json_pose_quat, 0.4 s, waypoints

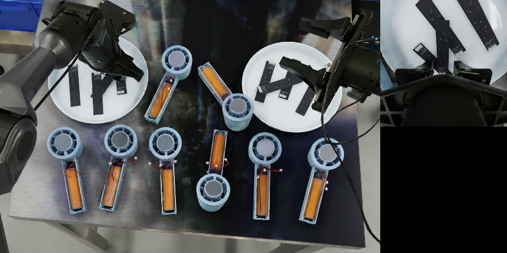R 347 -158 235, 51 83 -22, 85 -45 28, 55. L 418 162 21, 16 -8 -98, 51 86 1, 36. Camera -20 13 859, 35 -1 -94, 0 -100 1
{"right": {"position": [0.347, -0.158, 0.235], "rotation": [0.224, -0.620, -0.475, -0.583], "gripper": 0.055}, "left": {"position": [0.418, 0.162, 0.021], "rotation": [0.087, 0.266, 0.960, -0.018], "gripper": 0.036}}

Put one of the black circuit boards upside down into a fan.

{"right": {"rotation": [0.223, -0.621, -0.475, -0.582], "gripper": 0.054}, "left": {"position": [0.416, 0.160, 0.010], "rotation": [0.084, 0.266, 0.960, -0.024], "gripper": 0.000}}
